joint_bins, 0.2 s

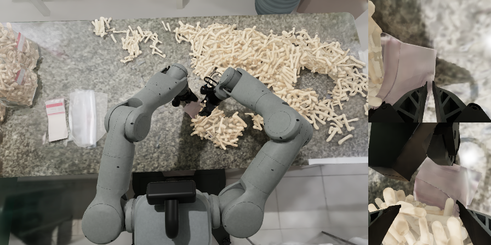R joints -155 58 119 -81 86 20 52, 426 -137 66, -17 46 -87, 89 -32 -34, 81. L joints -15 -102 65 -54 21 -51 11, 472 -77 34, -9 -24 -97, 52 82 -25, 10. Camera 118 -35 1082, 23 -1 -97, -4 -100 0

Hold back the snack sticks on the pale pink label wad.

128 128 128 128 128 128 128 255 129 128 128 129 128 128 128 0
